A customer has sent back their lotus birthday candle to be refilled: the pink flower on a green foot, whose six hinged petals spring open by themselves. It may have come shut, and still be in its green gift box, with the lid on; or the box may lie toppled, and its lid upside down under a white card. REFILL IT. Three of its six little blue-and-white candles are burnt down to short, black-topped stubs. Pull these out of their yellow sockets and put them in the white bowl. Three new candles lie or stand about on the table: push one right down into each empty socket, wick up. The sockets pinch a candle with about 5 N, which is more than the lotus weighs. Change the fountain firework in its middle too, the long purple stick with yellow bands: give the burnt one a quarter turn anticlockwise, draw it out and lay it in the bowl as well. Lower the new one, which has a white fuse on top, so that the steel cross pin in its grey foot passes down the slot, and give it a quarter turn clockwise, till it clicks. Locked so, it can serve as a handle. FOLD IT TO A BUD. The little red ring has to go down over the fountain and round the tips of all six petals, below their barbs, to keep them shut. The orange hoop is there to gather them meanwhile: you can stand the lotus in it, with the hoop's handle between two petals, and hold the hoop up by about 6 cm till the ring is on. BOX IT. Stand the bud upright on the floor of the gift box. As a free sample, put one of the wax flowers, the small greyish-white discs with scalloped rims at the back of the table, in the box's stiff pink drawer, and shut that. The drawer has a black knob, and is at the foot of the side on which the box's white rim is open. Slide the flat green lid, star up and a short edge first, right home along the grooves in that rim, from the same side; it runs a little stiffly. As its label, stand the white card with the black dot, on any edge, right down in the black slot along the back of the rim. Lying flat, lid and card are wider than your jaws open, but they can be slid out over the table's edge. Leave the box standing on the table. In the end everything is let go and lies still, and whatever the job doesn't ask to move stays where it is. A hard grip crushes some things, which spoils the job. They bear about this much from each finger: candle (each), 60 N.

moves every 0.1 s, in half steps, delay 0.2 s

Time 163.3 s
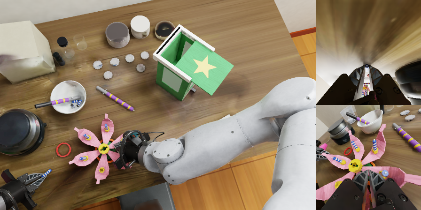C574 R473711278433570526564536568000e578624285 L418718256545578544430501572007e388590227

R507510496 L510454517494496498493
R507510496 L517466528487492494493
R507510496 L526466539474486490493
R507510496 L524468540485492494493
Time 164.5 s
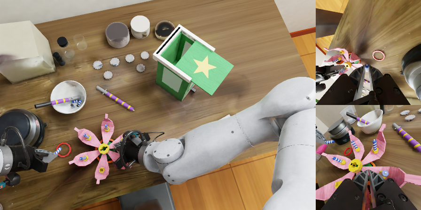C574 R473711278433570526564536568000e578624285 L433698271548586515416541537007e397568237

R507510496 L537486509470482497493
R507510496 L536488504467482499493
R507510496 L538490498466484501493
R507510496 L535492495468484503493
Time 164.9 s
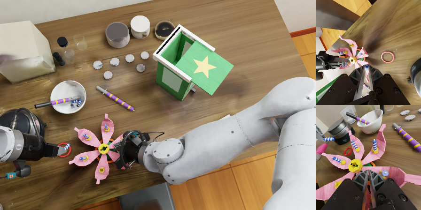C574 R473711278433570526564536568000e578624285 L440694273550587501414549513007e402565242

R507510496 L536494490468484503493
R507510496 L535494487468482503493
R507510496 L535498481467484505493
R507510496 L536500477469484508493
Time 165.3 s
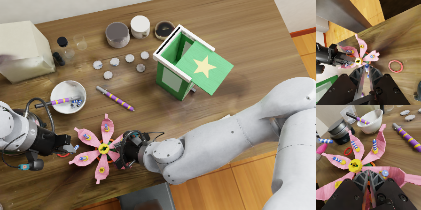C574 R473711278433570526564536568000e578624285 L448692272550586487413548488007e408564249

R507510496 L536502469468484510493
R507510496 L536504460466484509493
R507510496 L537506452466486509493
R507510496 L532508447466486511493
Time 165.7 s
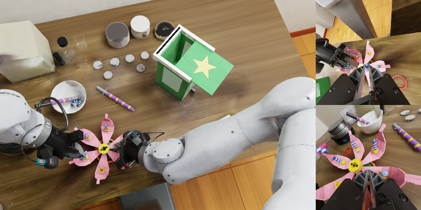C574 R473711278433570526564536568000e578624285 L455691267548583474415538465007e416564255

R507510496 L531510444468486512493
R507510496 L526510447472488511493
R507510496 L518508457479492508493
R507510496 L508518479488498505493
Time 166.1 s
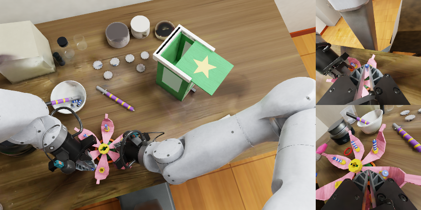C574 R473711278433570526564536568000e578624285 L463692258547579461418523447007e425566262

R507510496 L500526494e488530505
R507510496 L498526501e481528501
R507510496 L503520503
R507510496 L501516502
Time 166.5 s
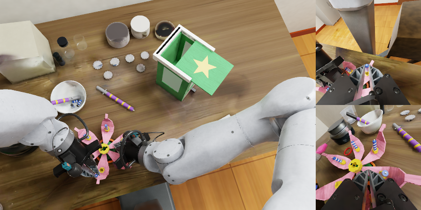C574 R473711278433570526564536568000e578624285 L464696255545577456418516444007e428569264

R507510496 L500514500
R507510496 L500512500
R507510496 L500512500
R507510496 L500512500e486516498
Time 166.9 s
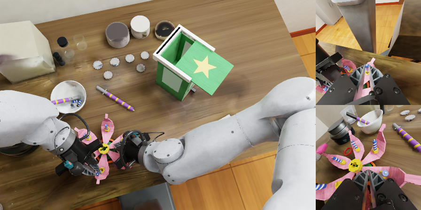C574 R473711278433570526564536568000e578624285 L464699256546577456419516444007e427572265

R507510496 L501512498e484516498
R507510496 L502508501
R507510496 L501504498
R507510496
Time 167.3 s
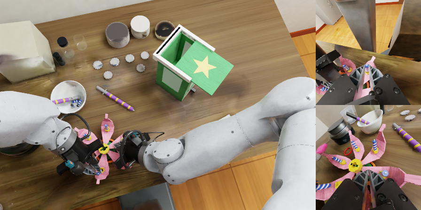C574 R473711278433570526564536568000e578624285 L464700256546577456419516444007e425575265

R507510496
R507510496
R507510496
R507510496
R507510496
R507510496
R507510496
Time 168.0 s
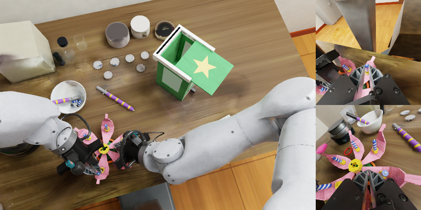C574 R473711278433570526564536568000e578624285 L464701256546577456419516444007e425575265

R507510496 L499510502501500498493
R507510496 L499518502499500498493
R507510496 L501518504
R507510496 L502516507
R507510496 L501510504
R507510496 L501508504e487512496
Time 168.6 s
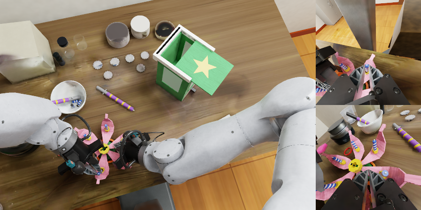C574 R473711278433570526564536568000e578624285 L464704256546577455419517444007e425578265

R507510496 L499508504e487514496
R507510496 L499510504
R507510496 L499510504
R507510496 L498512506
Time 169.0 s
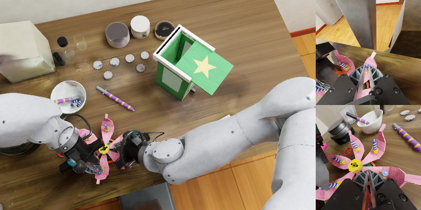C574 R473711278433570526564536568000e578624285 L465706257547576455419517444007e423581265

R507510496 L496512507
R507510496 L496510507
R509512496 L495510509e492506498
R509512496 L493508509e492506498
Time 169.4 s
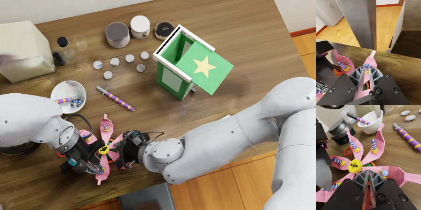C574 R472710278433570526563536568000e578624285 L465706257548575454419517444007e423583265

R509512496 L493508510
R509512496 L493508510
R509512496 L493508510
R509512496 L493508510
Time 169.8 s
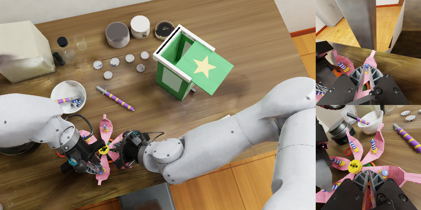C574 R472710278433570526563536568000e578623285 L465706257547575454419517444007e422583265

R509512496 L493508510
R514498494 L495502505
R517484492 L496496499
R530466490 L498494501502500501514
R539448486 L498496499500500500509
R546448486 L498500501500500500505
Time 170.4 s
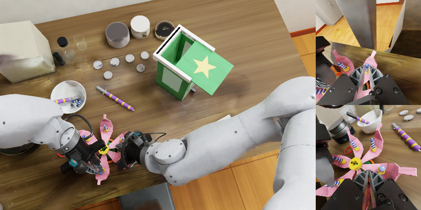C574 R475708276434571525564535568000e580622284 L465706257547576455419517444009e422582265

R523438523513490498514 L497466495
R502426559526484495511 L496432486e472438473
R491424568530486498517 L487448502499490498500e463462471
R490434557525488499510 L483478522495478495500
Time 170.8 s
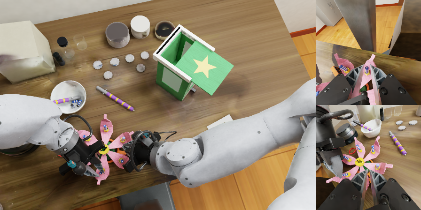C574 R481697277434571526561530573008e588614283 L465702255546576454418516444016e421579264

R491444552521488498506 L474494524493476496500
R490442551521488498512 L471498521491478493495
R491440552522488496511 L471498521491478493495e464522479
R490440549521488498506 L471500521491476495500e461522476
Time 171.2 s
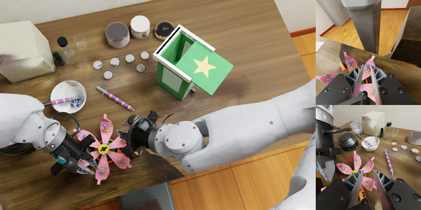C574 R479685289433567531554515583024e590606284 L462696258556572458428517433015e415576259

R494464529539468486500 L471496527490470493500
R497488510558446473500 L466496532488468490500
R499498498561440470500 L458498530488466492500e466528474
R500498500561442470500 L458500530487466494500e461530468
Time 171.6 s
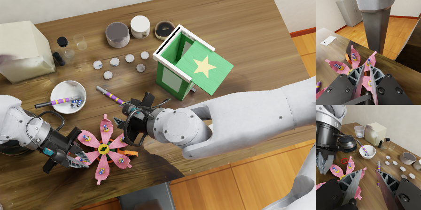C574 R478676296432564535536488592032e591599285 L457695263567565465443515419012e409580255

R500500500561444468500 L463496533488464490495
R498498499561442468500 L462498533490466491495
R499498498559440467500 L463502529488466490500e465536463
R500498500561442468500 L468504532488464490500
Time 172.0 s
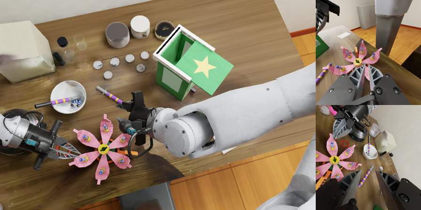C574 R478676296432564535488443581032e585591290 L449694269578558477466509406006e403586250

R500498500563442468500 L483532529490468493496
R499500496561440468500 L500556521489474495500e491570481
R499500498562440466500 L507540506493486496500e486554475
R500500500562440466500 L501510504501494498500
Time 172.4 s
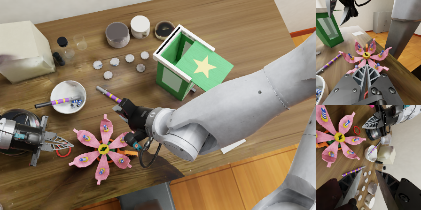C574 R478676296431564535446423534032e573579294 L444698276586551492490502401000e399594246

R501500498562440466500 L497500503
R502502499564440466500 L499498504e487510480
R501502496564438466500 Le484514475
R503502497562438464500 L501498504
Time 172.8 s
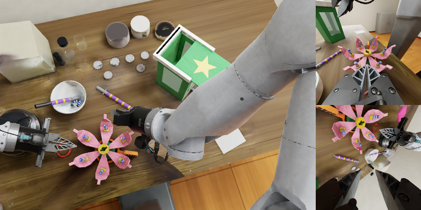C574 R477676297431564535428437471032e552566294 L445701276586551494493500400000e397600243

R499526516545460475500
R496548536529482487500
R496550536519490493500 Le491512481
R495552532517490492500e474552511 Le490516476
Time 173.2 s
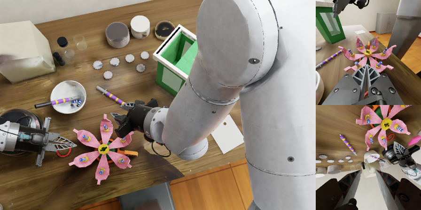C574 R477678299431563536436470429032e529560289 L445701276586550495494500400000e395601239

R496556543521490493500e478558512 L501498504
R497548539516492494500
R498550535516492494500
R494552536518492495500
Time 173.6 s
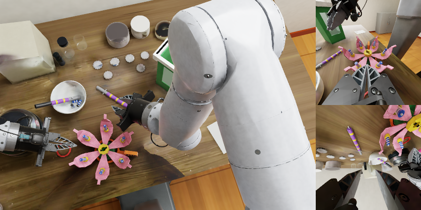C574 R475688308431561539440483422032e522571291 L445701276586550495494501400000e394603237

R496552530516492494500 Le494512484
R498530516509494496500e510532509 Le493514481
R501526513505498497500e518526511
R502528513
